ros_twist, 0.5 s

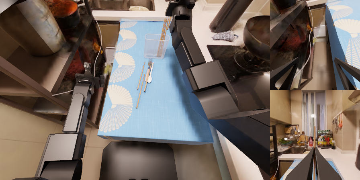R 815 -162 351, 92 -1 39, 0 -100 -3, 4. L 609 272 26, 85 9 -52, 1 -99 -14, 99. Base. Camera 218 26 540, 50 0 -86, 0 -100 0

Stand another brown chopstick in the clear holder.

right_twist: {linear: {x: -0.015, y: 0.009, z: -0.176}, angular: {x: 0.00, y: 0.01, z: 0.00}}
right_gripper: {position: 0.000}
left_twist: {linear: {x: 0.000, y: 0.000, z: 0.000}, angular: {x: 0.00, y: 0.00, z: 0.00}}
left_gripper: {position: 0.099}
cmd_vel: {linear: {x: 0.000, y: 0.000}, angular: {z: 0.000}}
